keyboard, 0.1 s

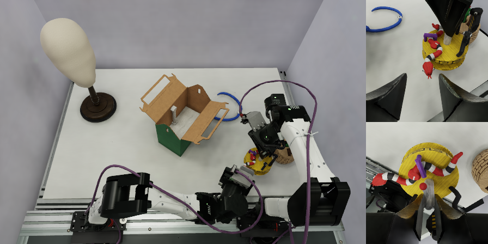R 301 797 360, -12 99 10, 82 4 58, 16. L 208 804 292, 48 13 87, 88 -1 -48, 50. Camera 952, 1 85 53, 100 -1 0

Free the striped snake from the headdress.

R> x16 L> d1 f1 w3
